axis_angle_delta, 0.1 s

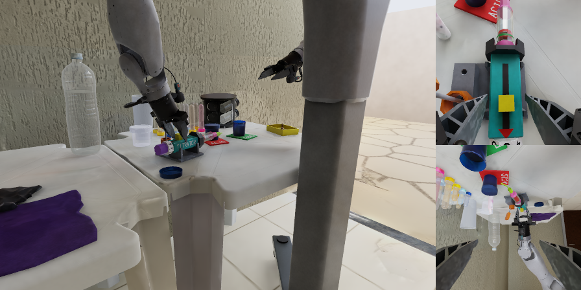R 359 -176 237, 17 89 -43, -98 19 -1, 77. L 360 223 59, 7 -42 -90, -98 -19 1, 48. Camera -316 613 254, 75 -61 -27, -63 -78 -1

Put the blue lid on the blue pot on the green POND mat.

right rotation: 0.02 0.73 -0.69 0.1; gripper: 7.8
left position: 0.1 3.4 2.7; rotation: -0.67 -0.45 0.59 3.9
